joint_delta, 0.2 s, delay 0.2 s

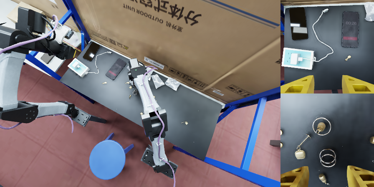R joints 44 136 122 -72 1 54, 344 22 69, 6 4 -100, -17 -98 -5, 37. L joints 12 77 99 -83 7 12, 275 350 322, 49 -2 -87, -3 -100 0, 25. Camera 108 -114 847, 25 12 -96, 47 -88 1

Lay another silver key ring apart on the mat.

R511538495505489518500 L500500500500500500501
